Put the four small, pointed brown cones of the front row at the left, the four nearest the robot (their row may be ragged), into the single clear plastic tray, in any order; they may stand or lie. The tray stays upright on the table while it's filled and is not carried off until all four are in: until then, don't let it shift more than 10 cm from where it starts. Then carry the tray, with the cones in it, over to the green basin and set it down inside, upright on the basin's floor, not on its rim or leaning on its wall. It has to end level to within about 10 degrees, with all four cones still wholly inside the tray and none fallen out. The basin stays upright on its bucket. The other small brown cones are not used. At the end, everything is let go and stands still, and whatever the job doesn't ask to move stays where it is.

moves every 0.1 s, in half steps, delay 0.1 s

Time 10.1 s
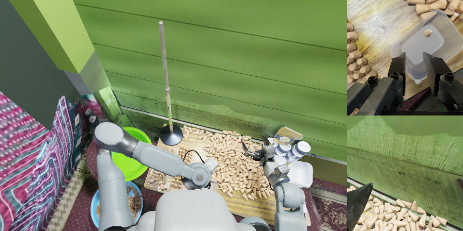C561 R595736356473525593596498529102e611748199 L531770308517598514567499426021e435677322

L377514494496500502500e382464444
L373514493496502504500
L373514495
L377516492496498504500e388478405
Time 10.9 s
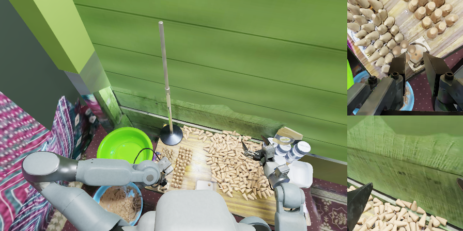C561 R595736356473525593596498529102e611748199 L483779308515598512566499425021e392670290

L445538491e487478469
L474520497
L490508497
hold
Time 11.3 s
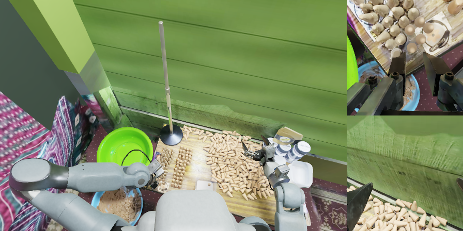C561 R595736356473525593596498529102e611748199 L476783307513599511567499425021e389667284

hold
L500514500
L500526500
L500538498e530482537
L500544498e539474546
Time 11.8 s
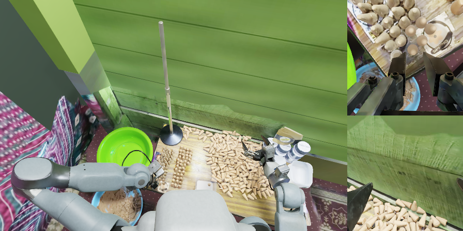C561 R595736356473525593596498529102e611748199 L477788307515598511567498426021e390668286

L492536501
L494526499
L498516498e529476525
L498508498e535462525
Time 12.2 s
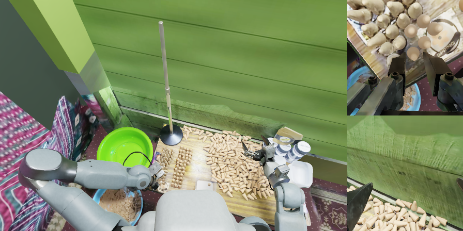C561 R595736356473525593596498529102e611748199 L477793307514598511567498426021e395664292

L494502503500500502486
L496502502498498502486
L498502500498500500491e515484511
Le513486507
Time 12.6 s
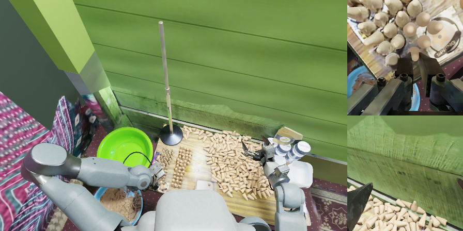C561 R595736356473525593596498529102e611748199 L477793307514599510567498425010e399660295

L496502500
hold
hold
L500486500
L500472500
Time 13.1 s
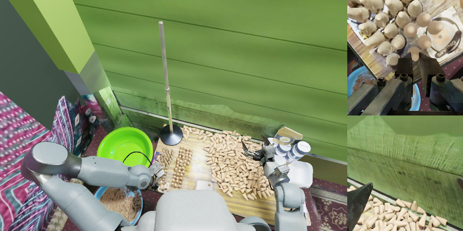C561 R595736356473525593596498529102e611748199 L476793307513599510567499426010e400656294

L504440500e511434471
L506416499e515410454
L539418504
L577428504504500500500
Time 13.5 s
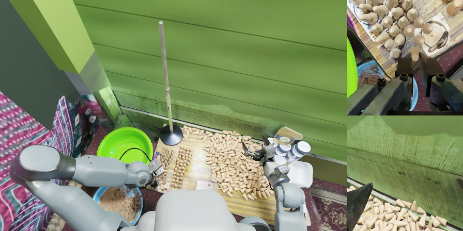C561 R595736356473525593596498529102e611748199 L478779307513599509568498427010e406646292

L611452507508504497500
L625476507508504495500e624460572
L629490503504504496500e630478575
L627492507
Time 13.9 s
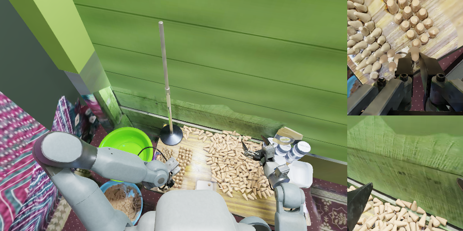C561 R595736356473525593596498529102e611748199 L502773307515598512567499426010e425639302

L629496507504502496500
L632502509506502495500e595546565
L625504505e581566562
L627506499501500494500
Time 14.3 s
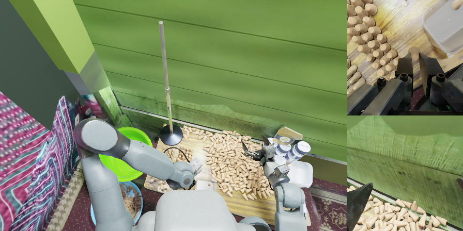C561 R595736356473525593596498529102e611748199 L526773308516598514567500426010e446644314

L599504502
L567502503e533552529
L533500505e504546522
L516502496
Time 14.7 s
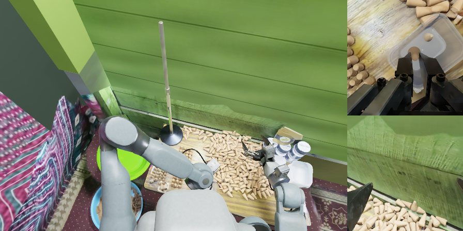C561 R595736356473525593596498529102e611748199 L541774309518597515567499426010e456652320

hold
hold
hold
L504514500
L504528498
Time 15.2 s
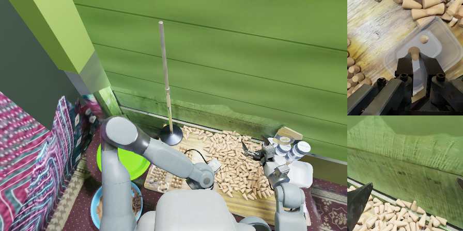C561 R595736356473525593596498529102e611748199 L542775309518597516567500426010e455657322

L501552494e495578527
L500568496e489604531
L501568490
L499560494
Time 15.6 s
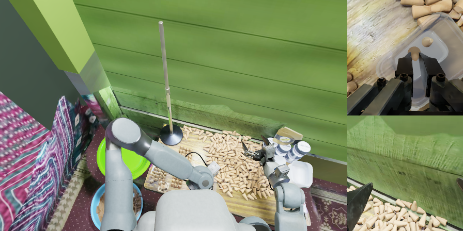C561 R595736356473525593596498529102e611748199 L542786309518597516567500426010e455670326

L500542496e487572511
L498530496e475578509
L503516492
L504506496
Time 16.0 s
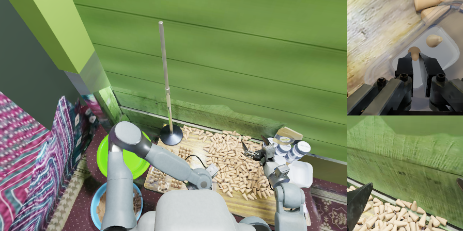C561 R595736356473525593596498529102e611748199 L541793308518597515567499426010e453682327

L502500500500500498512e480542500
L502500500500500500512e478550498
L503502492498500498509
L506500495
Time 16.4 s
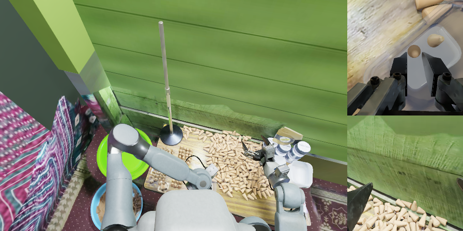C561 R595736356473525593596498529102e611748199 L542793308518597515567499426020e451687327

hold
hold
hold
hold
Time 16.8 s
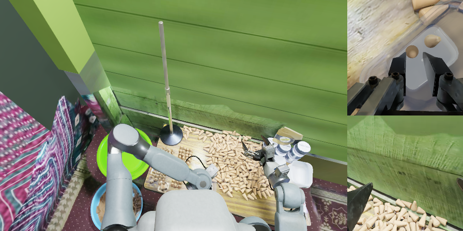C561 R595736356473525593596498529102e611748199 L542793308518597515567499426021e451687327

hold
hold
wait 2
L500482500
L500464500
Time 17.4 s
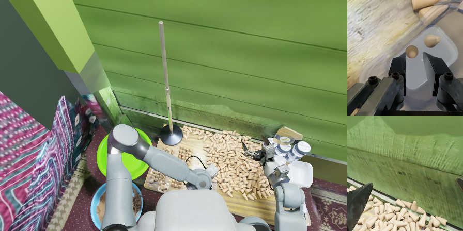C561 R595736356473525593596498529102e611748199 L542792308518597515567499426021e450686327

L502430502
L500408502e479468496
L472406503e448462487
L441416498498500500500
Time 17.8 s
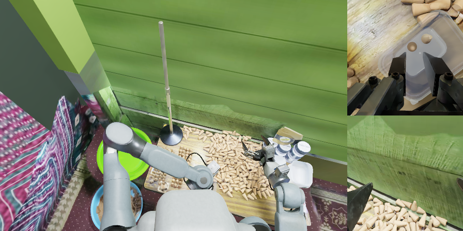C561 R595736356473525593596498529102e611748199 L539776308518597515567499426021e443681325

L403458498
L387494499500502502500
L374518487494502505500e384474443
L376518488494500505500e387466431
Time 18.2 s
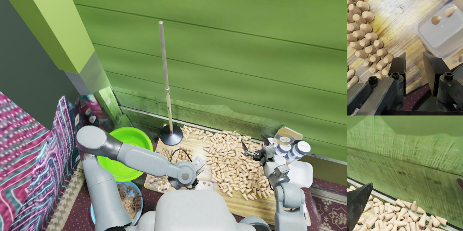C561 R595736356473525593596498529102e611748199 L518772308517598513566498425021e421675316

L373518493497498506500
L374520489496500504500
L386534487496500502500e402492405
L396548488e423492411
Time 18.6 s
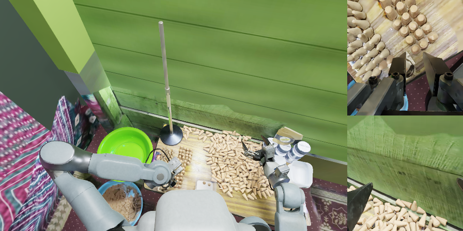C561 R595736356473525593596498529102e611748199 L493776308515598512566499425021e400674300

L421546490496498504500
L448540487494498503500
L477522492
L489508495e502488498
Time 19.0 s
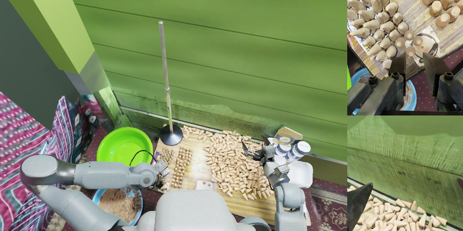C561 R595736356473525593596498529102e611748199 L481783307513599511566499425021e391674289

Le507484505
hold
hold
hold
